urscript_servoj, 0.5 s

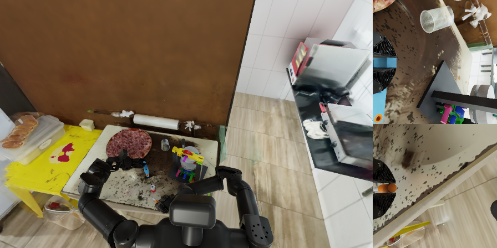R joints -74 -6 100 -111 60 -26 69, 259 189 67, 31 39 -87, -78 63 0, 14. L joints 102 122 58 -54 78 -31 -56, 531 336 76, 35 -79 -51, -92 -39 -2, 14. Camera -121 26 1207, 68 1 -73, 4 -100 2
servoj([-1.2879, -0.1042, 1.7485, -1.9409, 1.0507, -0.4554, 1.1996]) # right
rq_move(222) # right
servoj([1.7812, 2.1265, 1.0134, -0.9338, 1.3583, -0.5354, -0.9696]) # left
rq_move(221) # left

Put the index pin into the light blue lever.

servoj([-1.2462, -0.1678, 1.7218, -1.9943, 1.1105, -0.4314, 1.1614]) # right
rq_move(255) # right
servoj([1.6654, 2.0772, 0.9751, -1.0728, 1.1439, -0.5733, -0.8816]) # left
rq_move(255) # left
